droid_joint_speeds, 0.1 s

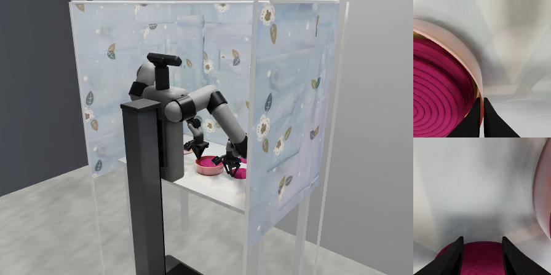R joints -11 47 -39 -118 -59 -25 -82, 347 -110 16, -1 0 -100, 39 92 -1, 38. L joints -55 46 -82 -104 -52 -28 -56, 329 97 57, 1 -1 -100, 1 100 -1, 3. Camera -1073 -1116 852, 72 60 -34, 64 -77 0

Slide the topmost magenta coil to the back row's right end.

[-0.05, 0.05, -0.05, -0.01, 0.02, -0.09, 0.03, 0.56, 0.00, 0.00, 0.00, 0.00, 0.00, 0.00, 0.00, 1.00]
